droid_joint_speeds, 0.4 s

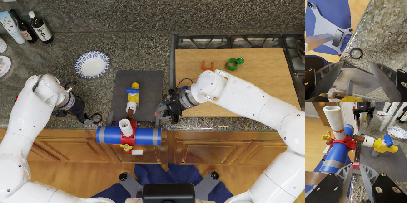R joints 37 -54 -44 -96 83 9 45, 425 35 137, 0 70 -72, 100 6 5, 15. L joints 144 25 -139 -78 143 -31 75, 469 356 65, 12 -23 -97, 89 46 1, 72. Camera -12 0 1031, 49 6 -87, 0 -100 -7

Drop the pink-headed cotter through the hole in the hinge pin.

[-0.22, 0.01, 0.13, -0.13, 0.31, -0.09, -0.34, 1.00, 0.00, 0.00, 0.00, 0.00, 0.00, 0.00, 0.00, 0.15]
